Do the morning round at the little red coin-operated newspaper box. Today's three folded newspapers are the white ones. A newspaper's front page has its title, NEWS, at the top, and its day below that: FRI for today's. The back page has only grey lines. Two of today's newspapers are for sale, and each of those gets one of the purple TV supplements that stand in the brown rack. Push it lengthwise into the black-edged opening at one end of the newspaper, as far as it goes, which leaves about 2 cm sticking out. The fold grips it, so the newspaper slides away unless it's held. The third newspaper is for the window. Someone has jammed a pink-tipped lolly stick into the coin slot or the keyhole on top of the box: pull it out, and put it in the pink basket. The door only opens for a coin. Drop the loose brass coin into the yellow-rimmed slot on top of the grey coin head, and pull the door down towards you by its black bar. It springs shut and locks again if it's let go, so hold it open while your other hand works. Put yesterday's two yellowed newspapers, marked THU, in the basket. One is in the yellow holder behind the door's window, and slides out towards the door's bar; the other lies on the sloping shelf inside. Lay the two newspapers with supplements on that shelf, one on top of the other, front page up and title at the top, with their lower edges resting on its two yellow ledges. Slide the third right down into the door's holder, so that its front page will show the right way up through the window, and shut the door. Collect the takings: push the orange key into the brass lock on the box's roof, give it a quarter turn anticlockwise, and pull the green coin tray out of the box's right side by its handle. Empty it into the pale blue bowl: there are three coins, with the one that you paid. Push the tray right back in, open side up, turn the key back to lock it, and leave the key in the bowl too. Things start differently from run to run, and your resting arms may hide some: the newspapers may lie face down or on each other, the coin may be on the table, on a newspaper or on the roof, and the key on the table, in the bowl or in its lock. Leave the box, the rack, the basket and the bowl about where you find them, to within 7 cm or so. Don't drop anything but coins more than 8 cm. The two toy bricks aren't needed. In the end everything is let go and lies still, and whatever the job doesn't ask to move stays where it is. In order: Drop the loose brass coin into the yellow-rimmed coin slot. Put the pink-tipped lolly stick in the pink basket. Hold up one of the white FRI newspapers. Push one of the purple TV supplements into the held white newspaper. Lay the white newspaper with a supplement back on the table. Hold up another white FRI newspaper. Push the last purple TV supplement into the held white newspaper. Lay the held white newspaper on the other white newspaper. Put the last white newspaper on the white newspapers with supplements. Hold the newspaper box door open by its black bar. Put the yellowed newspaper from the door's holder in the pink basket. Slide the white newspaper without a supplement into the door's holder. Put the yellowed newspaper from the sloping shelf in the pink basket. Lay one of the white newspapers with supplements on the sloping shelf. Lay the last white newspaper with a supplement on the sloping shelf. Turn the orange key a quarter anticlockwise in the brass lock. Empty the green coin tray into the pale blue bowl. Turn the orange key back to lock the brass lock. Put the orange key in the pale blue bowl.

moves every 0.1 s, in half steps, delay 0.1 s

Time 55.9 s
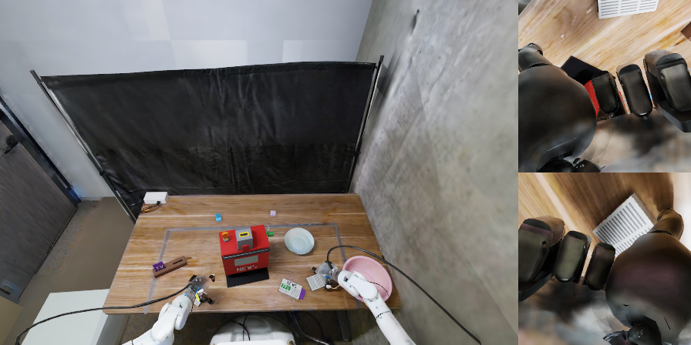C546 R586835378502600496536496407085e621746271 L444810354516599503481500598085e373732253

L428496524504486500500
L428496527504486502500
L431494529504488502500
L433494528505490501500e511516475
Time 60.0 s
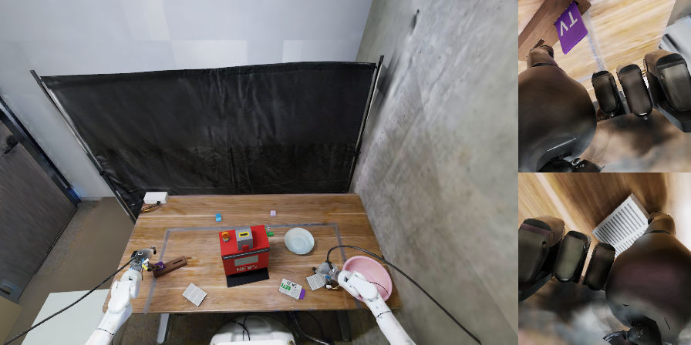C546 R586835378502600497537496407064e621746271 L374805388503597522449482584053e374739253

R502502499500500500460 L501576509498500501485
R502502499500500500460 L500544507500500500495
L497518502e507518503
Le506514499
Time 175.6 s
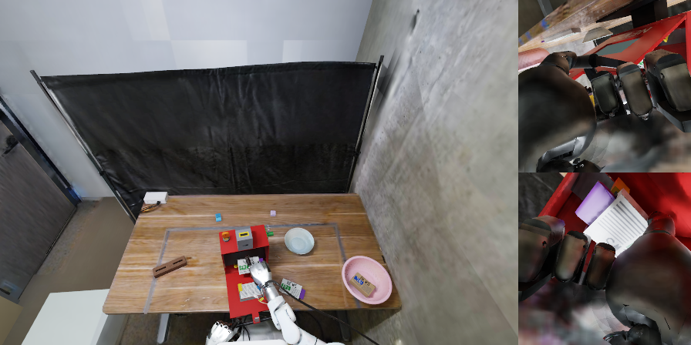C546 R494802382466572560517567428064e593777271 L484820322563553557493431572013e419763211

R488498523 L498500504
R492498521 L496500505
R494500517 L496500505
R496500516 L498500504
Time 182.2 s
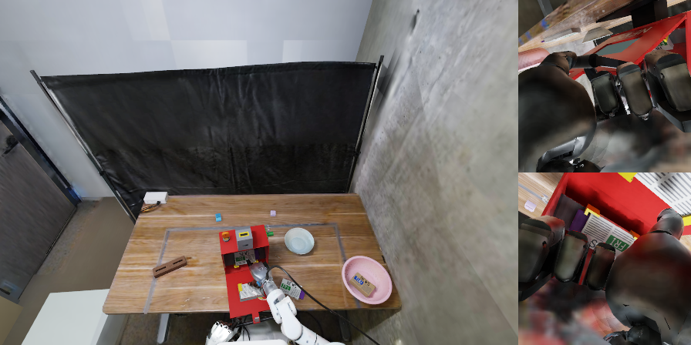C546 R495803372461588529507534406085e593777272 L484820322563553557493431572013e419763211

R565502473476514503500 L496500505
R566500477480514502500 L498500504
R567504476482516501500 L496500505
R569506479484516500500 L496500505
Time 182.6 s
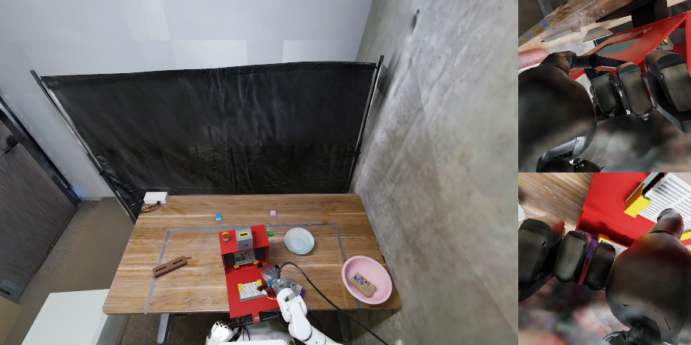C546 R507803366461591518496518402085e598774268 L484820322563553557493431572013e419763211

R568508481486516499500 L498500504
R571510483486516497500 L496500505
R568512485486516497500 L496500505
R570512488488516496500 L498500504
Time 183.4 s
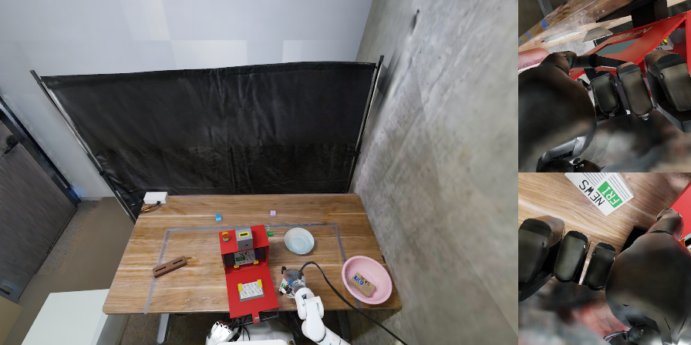C546 R534807361469595508476501403085e607766264 L484820322563553557493431572013e419763211

R541514503493512492500 L496500505
R542512508495512491500 L498500504
R522508506498506497500 L496500505
R516510504496504498500 L496500505
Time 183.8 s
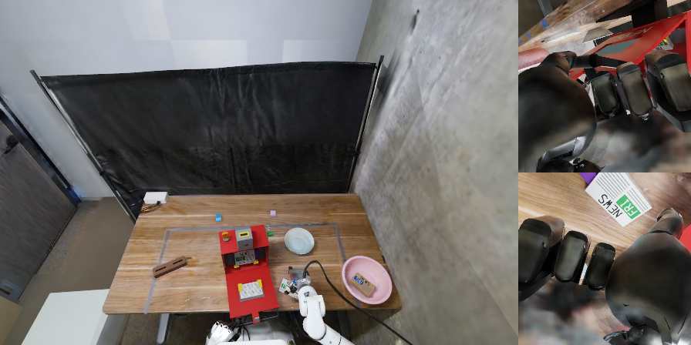C546 R541810362474596507469499405085e607766266 L484820322563553557493431572013e419763211

R522510506495506496500 L496500505
R521508508497506495500 L496500505
R516506507498504497500 L496500505
R514508503498504497500 L498500504
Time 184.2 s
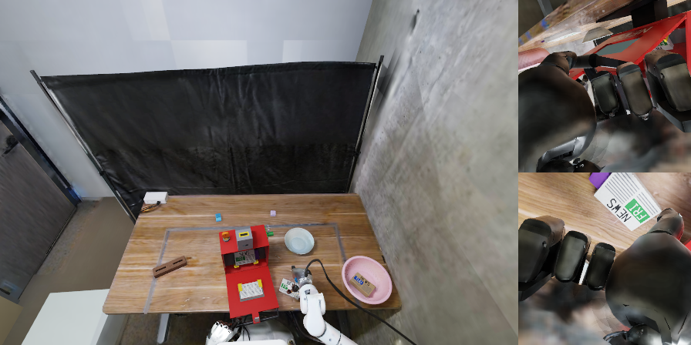C546 R544811363477597506466497406085e607766267 L484820322563553557493431572013e419763211

R514508503498504497500 L496500505
R514508503496504498500 L496500505
R514508503496504498500 L498500504
R508504502 L496500505
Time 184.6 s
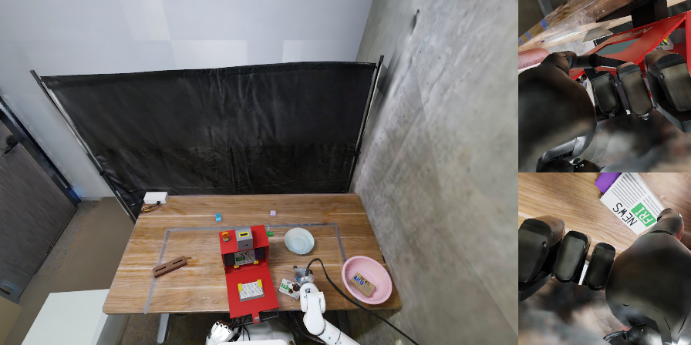C546 R547812364479598504463496407085e607766268 L484820322563553557493431572013e419763211

L496500505
L498500504
L496500505
L496500505
L496500505
L496500505
L498500504
L496500505
L496500505
L496500505
L496500505
L496500505
R498526501 L496500505
R498550501500498500500 L498500504
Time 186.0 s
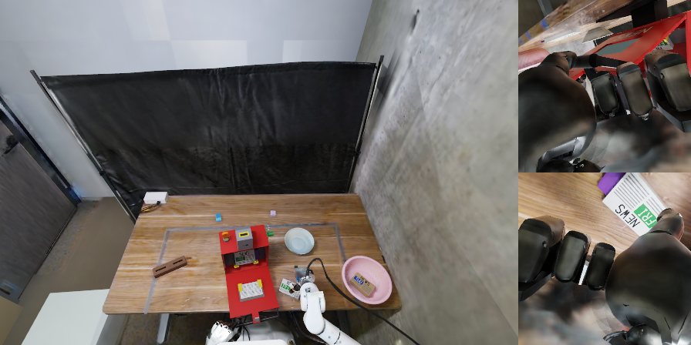C546 R548813365480598505462497407085e607766268 L484820322563553557493431572013e419763211

R494568494497496499500 L496500505
R496566493 L496500505
R496542493 L496500505
R498536492498498501500 L496500505
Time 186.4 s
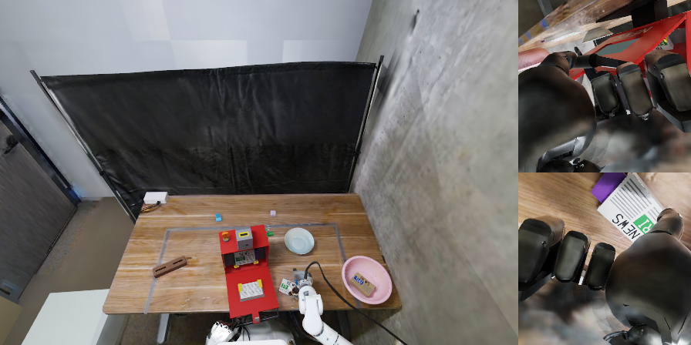C546 R547824365480598505464497407085e605768265 L484820322563553557493431572013e419763211

R496534498 L496500505
R500536496 L496500505
R498528497 L496500505
R497518495 L496500505
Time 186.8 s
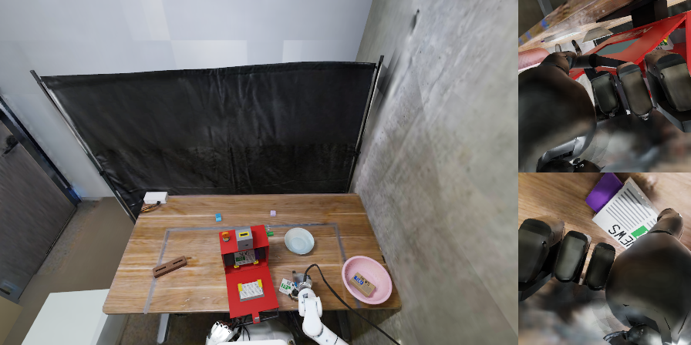C546 R547829365480598505464497407085e604768263 L484820322563553557493431572013e419763211

R497516495 L496500505
R496516498 L496500505
R498518497 L496500505
R498518497 L496500505
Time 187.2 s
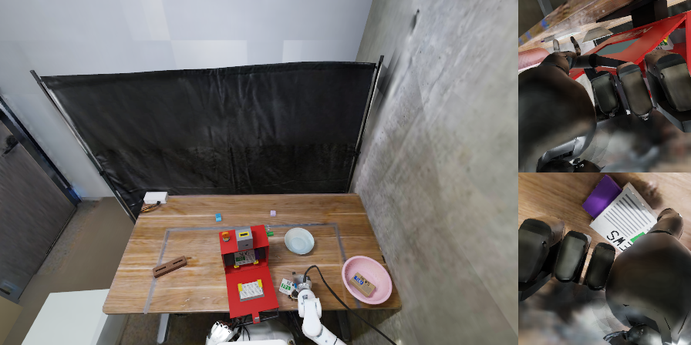C546 R547832365480598505464497407085e603769263 L484820322563553557493431572013e419763211

R498518497 L496500505
R495514496 L496500505
R495508496 L498500504
R496504498 L496500505
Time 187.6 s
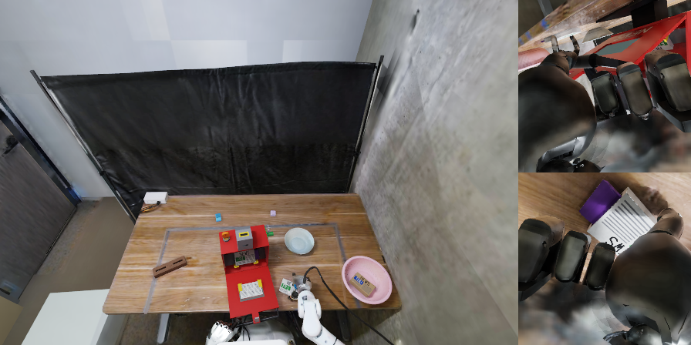C546 R548835365480598504464497407085e603769262 L484820322563553557493431572013e419763211

L496500505
R496502498 L496500505
R496500498 L496500505
L496500505
L496500505
L496500505
L496500505
L496500505
L496500505
L496500505
L496500505
R500500500500500500460 L496500505
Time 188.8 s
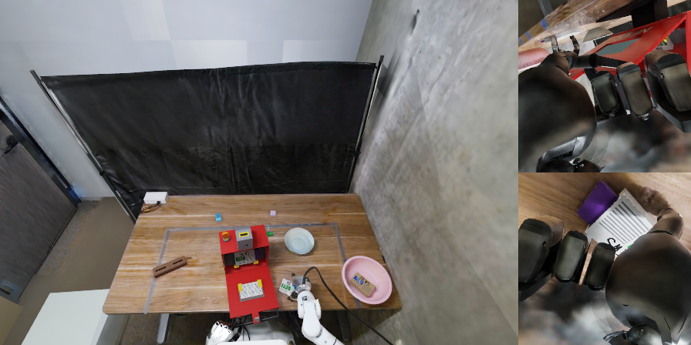C546 R547835364480598504465497407085e603770262 L484820322563553557493431572013e419763211

R500500500500500500460 L496500505
R500502500499500498460 L496500505
R500502500500500500460 L496500505
R500502500500500500460 L496500505
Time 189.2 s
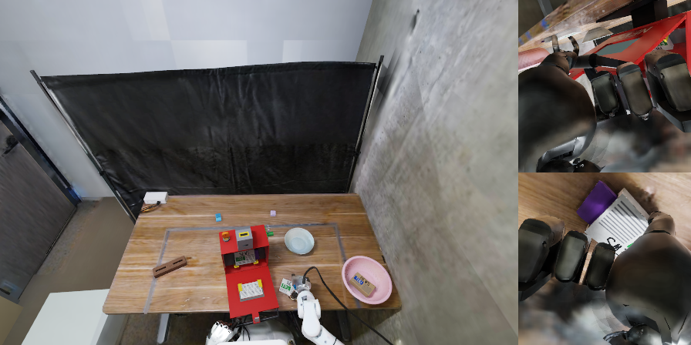C546 R547835365480598504465497406065e603770262 L484820322563553557493431572013e419763211

L496500505
L496500505
L496500505
L496500505
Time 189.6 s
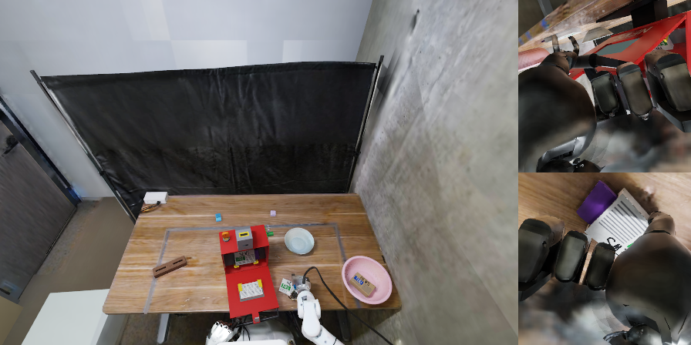C546 R547835365480598504465497406065e603769262 L484820322563553557493431572013e419763211

R502474499 L496500505
R502444499 L496500505
R498422508504498500490 L496500505
R497416514508496502490 L496500505
R489420509520490502490 L496500505
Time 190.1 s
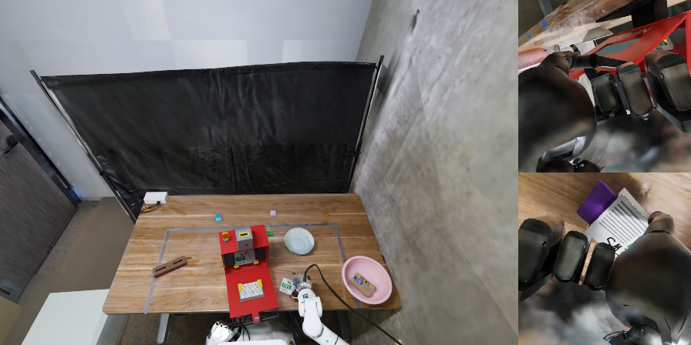C546 R547826363480598503465496406065e605767263 L484820322563553557493431572013e419763211

R484424505532486499490 L496500505
R470438497535482500490 L496500505
R461444498533482501490 L496500505
R454452504531482500490 L496500505
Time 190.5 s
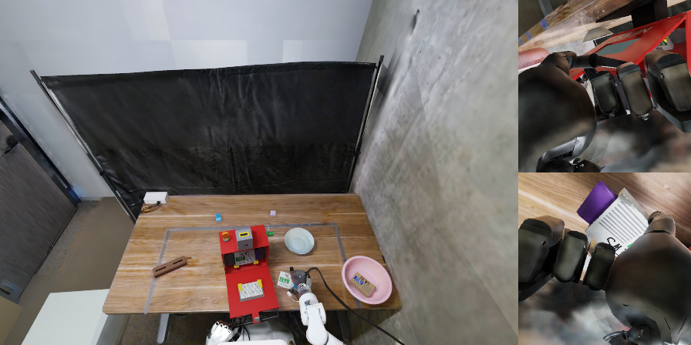C546 R541811365478595524476519405065e609762258 L484820322563553557493431572012e419763211

R448456510531482500490 L496500505
R441464514526482501490 L496500505
R440470517525482499490 L496500505
R437472524525484499490 L496500505
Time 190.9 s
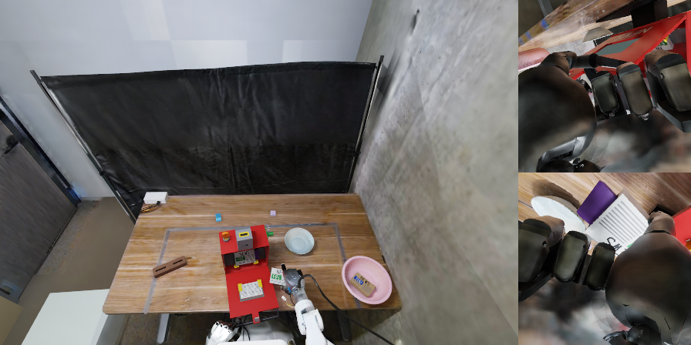C546 R532804368475589538487535407065e609762256 L484820322563553557493431572012e419763211

R435476525523484500490 L496500505
R431482525522484501490 L496500505
R432484527521486499490 L496500505
R432488527518486499490 L496500505
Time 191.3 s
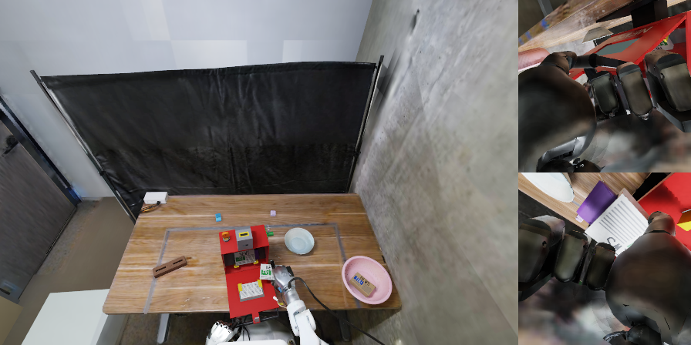C546 R518800373471582549498551414065e604768259 L484820322563553557493431572012e419763211

R430488528518486499490 L496500505
R430490528520486498490 L496500505
R430494523520486498490 L496500505
R430504519517484494490 L496500505
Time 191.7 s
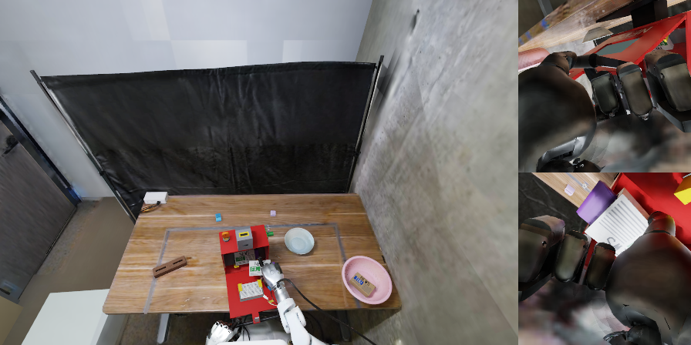C546 R506800377468577555506560420065e599773263 L484820322563553557493431572012e419763211

R432508515515484493490 L496500505
R457502510510490497490 L496500505
R468502517510494497490 L496500505
R470502525509494495490 L496500505
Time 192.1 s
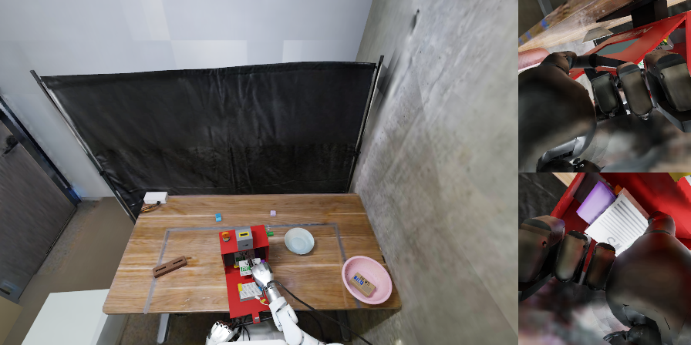C546 R495802380466573559515566427065e593777268 L484820322563553557493431572012e419763211

R473502521507494496490 L496500505
R485494525 L496500505
R489492525 L496500505
R494490525 L496500505
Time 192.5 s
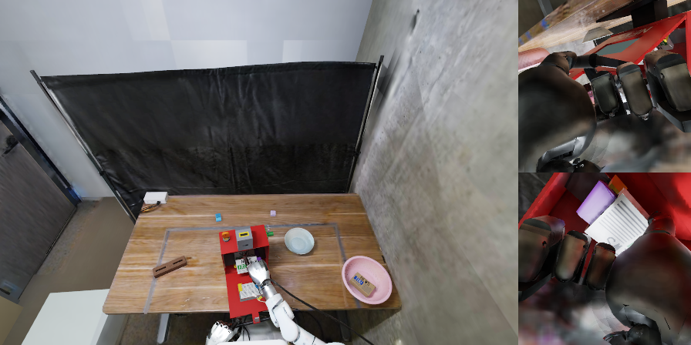C546 R492804384466573560519567429065e591778271 L484820322563553557493431572012e419763211

R494490522 L496500505
R495490519 L496500505
R495490519 L496500505
R497490518 L496500505
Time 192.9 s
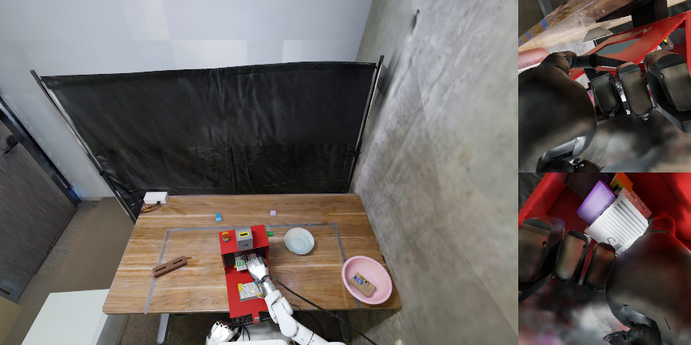C546 R491804387466573560519567429065e589779274 L484820322563553557493431572012e419763211

R497490518 L496500505
R498490513 L496500505
R500490507 L496500505
R500492504 L496500505
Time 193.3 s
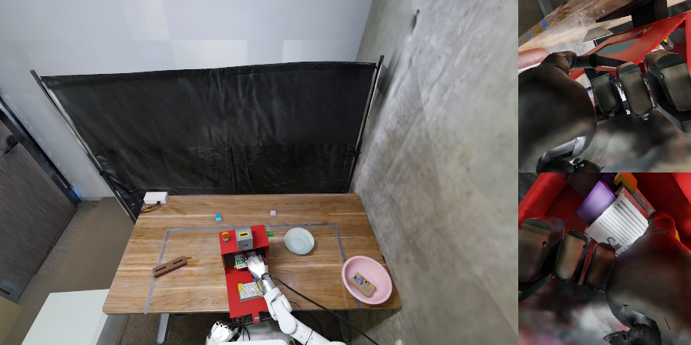C546 R490803389466573560519568429065e588779275 L484820322563553557493431572012e419763211

R500492504 L496500505
R499492503 L496500505
R498494501 L496500505
R498496501 L496500505
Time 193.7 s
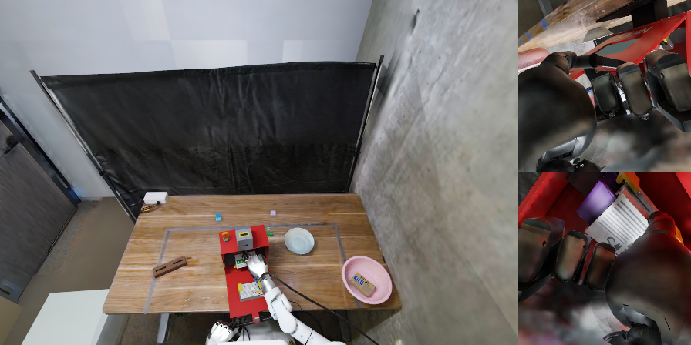C546 R491803390466572560519568429065e588779275 L484820322563553557493431572012e419763211

L496500505
L496500505
L496500505
L496500505
L496500505
L496500505
R499508505 L496500505
R497514511 L497500507
R497518514 L496500505
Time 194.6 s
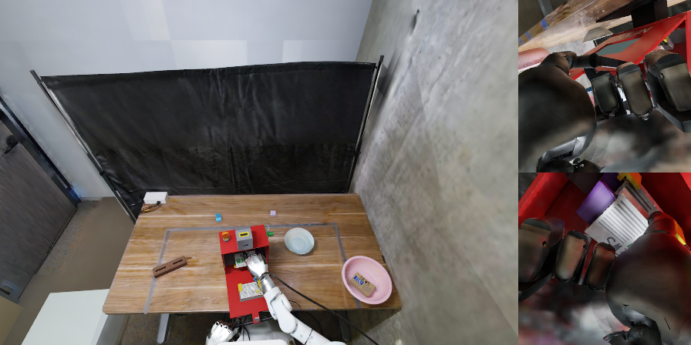C546 R490803391465572561518568429065e588780276 L484820322563553557493431572012e419763211

R497516511 L496500505
R497512507 L496500505
R496514505 L496500505
R496514505 L496500505
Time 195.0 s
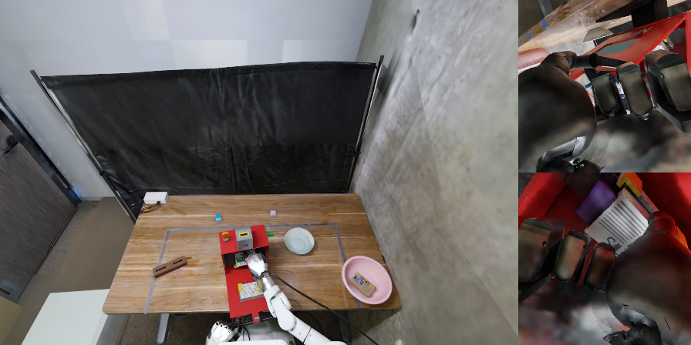C546 R490805393466572561518569430065e586780277 L484820322563553557493431572012e419763211

R496516505 L496500505
R497510502 L496500505
R497506499 L496500505
R499504498 L496500505
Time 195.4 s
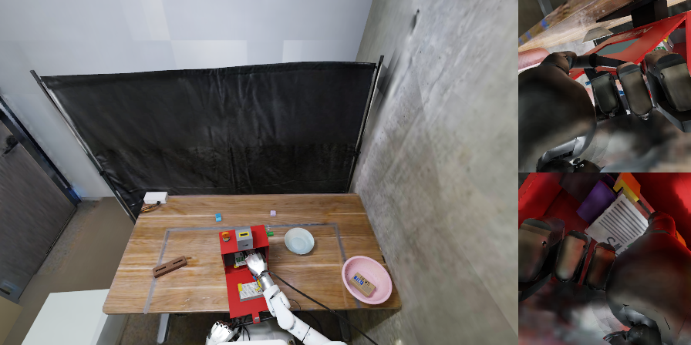C546 R490807394466572561518568429065e586781278 L484820322563553557493431572012e419763211

R498504497 L496500505
R498504497 L496500505
L496500505
L496500505
L496500505
L496500505
L496500505
L496500505
L496500505
L496500505
R500500500498500501526 L496500505
R500500500498500501526 L496500505
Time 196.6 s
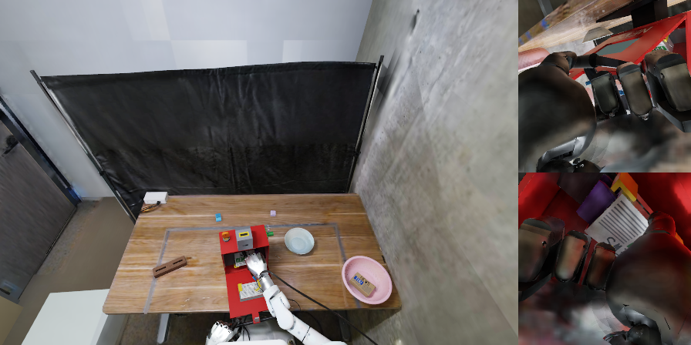C546 R489807394465572560519568429065e586781278 L484820322563553557493431572012e419763211

R501500502500500500520 L496500505
L496500505
L496500505
L496500505
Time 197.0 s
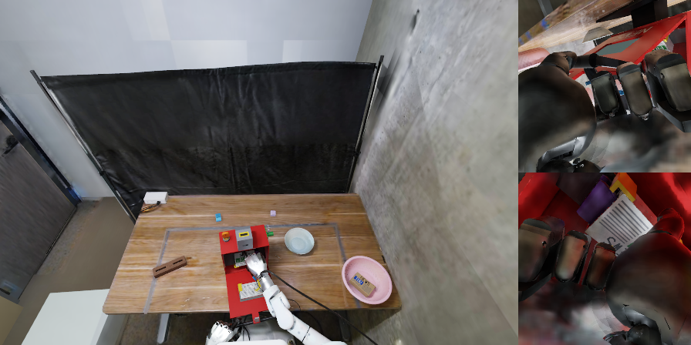C546 R489807394465572560518568429085e586780277 L484820322563553557493431572012e419763211

L496500505
L496500505
L496500505
R507478480 L496500505
R510458459 L496500505
R510460447 L496500505
R509478448 L496500505
R509490453 L496500505
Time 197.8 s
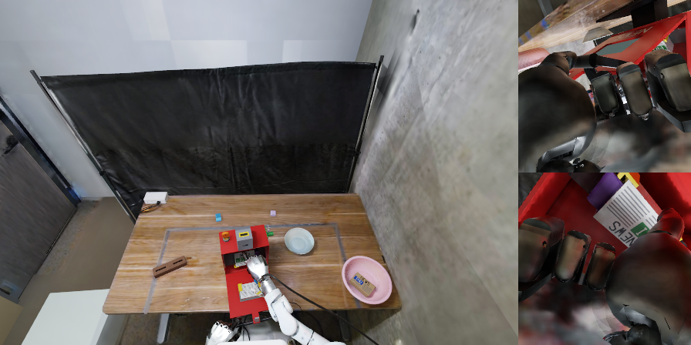C546 R491801387465572560519568430085e590779274 L484820322563553557493431572012e419763211

R506496471 L496500505
R504500476 L496500505
R504502476 L496500505
R504504476 L497500507
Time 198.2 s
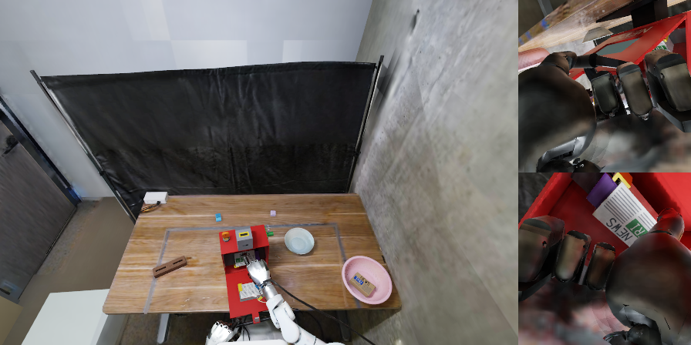C546 R492799381465572560519568429085e592778270 L484820322563553557493431572012e419763211

R503504477 L496500505
R504502479 L496500505
R502502480 L496500505
R503502482 L496500505
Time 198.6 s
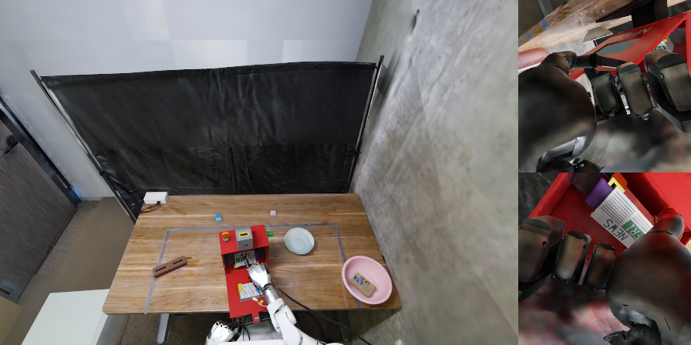C546 R493800377466572560519568429085e594777267 L484820322563553557493431572012e419763211

R503502482 L497500507
R502502487 L496500505
R498502492 L496500505
R498500497 L496500505
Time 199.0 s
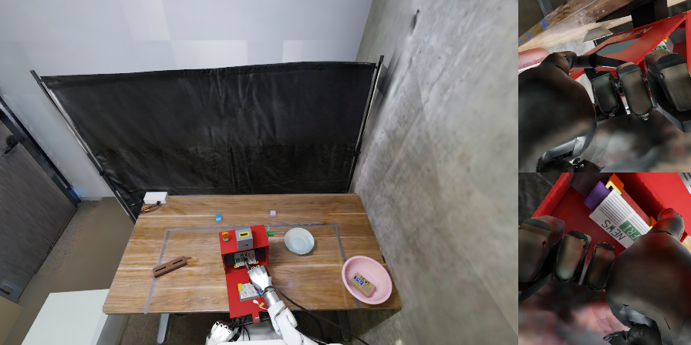C546 R494800375466572560519568429085e595776266 L484820322563553557493431572012e419763211

L496500505
L496500505
L496500505
L496500505
L496500505
L497500507
L497500507
L496500505
L496500505
L496500505
L496500505
R522486489502496508460 L496500505
R543470479505490516460 L496500505
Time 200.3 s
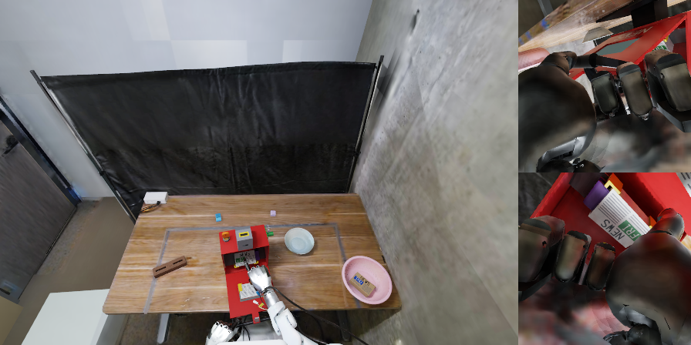C546 R494799374464571560518568429074e596775265 L484820322563553557493431572012e419763211

R561466482508488516477 L497500507
R562462484509488518492 L497500507
R563464488509486518500 L496500505
R563464493508486516500 L496500505
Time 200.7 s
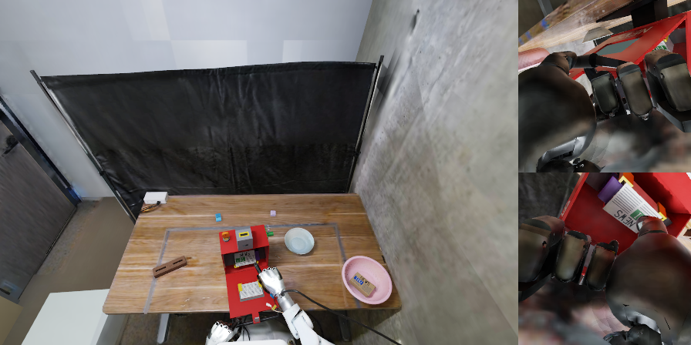C546 R504792370448562559513574434037e610763264 L484820322563553557493431572012e419763211

R563462504508486516500 L496500505
R560462511507486519500 L496500505
R563466523506486517500 L496472509495498499490
R560468530505488516500 L496444512487498498490
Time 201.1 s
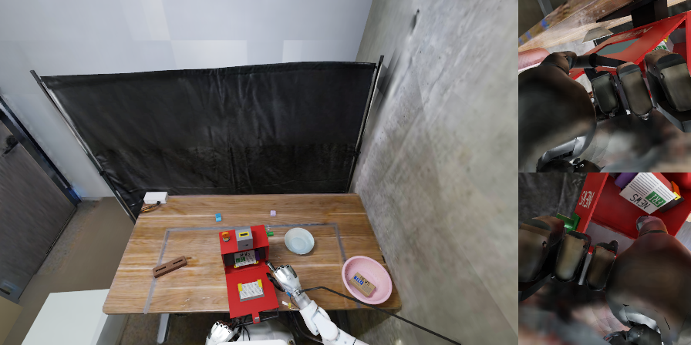C546 R515785370433551555508578438037e619748266 L484819322563554556493432573012e419762211

R557468541505488516500e503492501 L493424516486498497490
R551470546505488516500e493518497 L491420520487498498490
R555470560504492514500 L488426523487498498490
R548468565503492512500 L486428527487498498490
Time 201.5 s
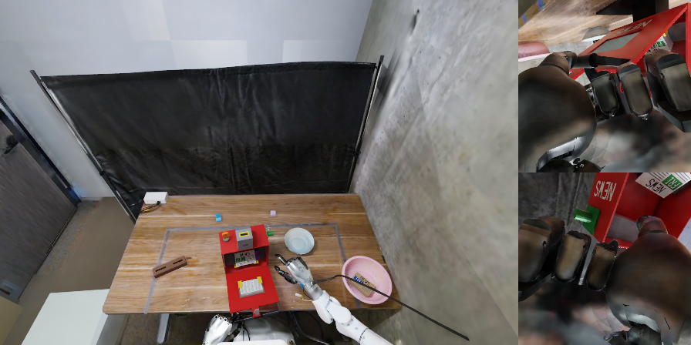C546 R526779378422540548504579439037e620747269 L484804324565558549491442581012e416755205

R538468568502492511500e484534531 L485436530486498499490
R530474570501492509500e478542537 L485440533484498500490
R526472575500494507500 L484446535484498500490
R521472578499494505500 L482450536484498500490
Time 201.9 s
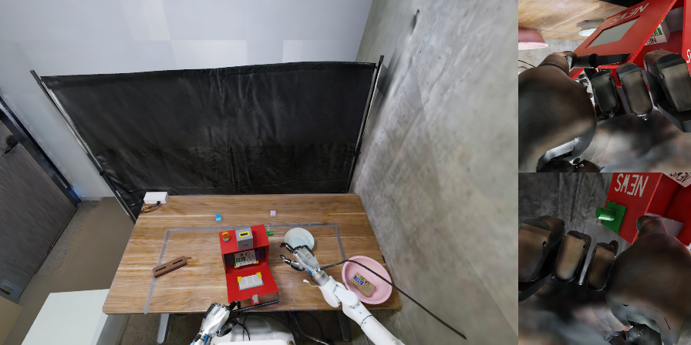C546 R531775389417536543502579439037e618751275 L483792330567561543489451587012e414752204

R509476574496492500500 L481454539482498501490
R503478575493492497500 L482454544484500500490
R482476560489494486500 L482456548484500500490
R465476542486494476500 L481456551485498502490
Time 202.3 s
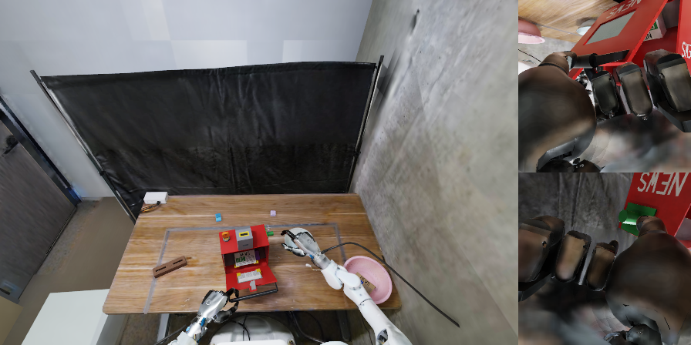C546 R532773402416540536507575434037e615753286 L481781338569564534488464592012e411754207

R471476517493494485500 L482460552485498502490
R490482506 L482462555486498499490
L480464561486500499490
L480466563486500499490e470544586
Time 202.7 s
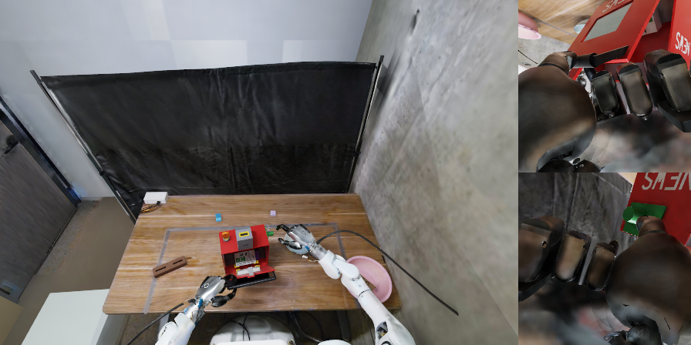C546 R528770406418548532515571431037e616750290 L478772349571566525487478597012e407763220

L480470568487498501491
L480474568487498501491
L481480565487498501491
L482484560488498500491
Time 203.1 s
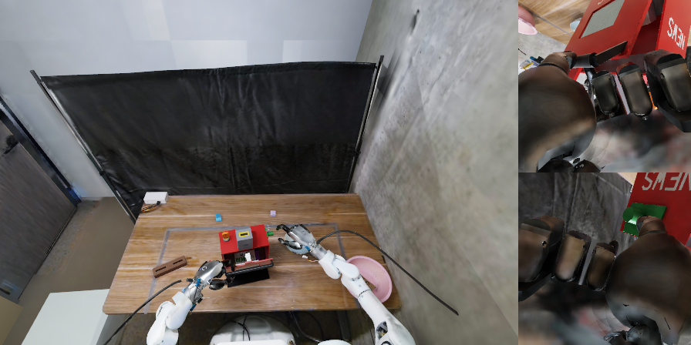C546 R528770406418548532515571431037e616750290 L476766359572567518487487598012e403770235

L485492544491500501491
L487496536493500500491
L489498532493498500491
L490500529494498501491
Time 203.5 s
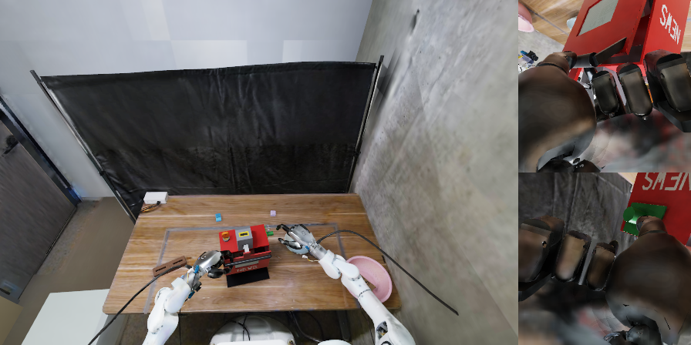C546 R528770406418548532515571431037e616750290 L474764367573568514487494599012e401773248

L492502519
L492504514
L492504514496500500491
L491504517
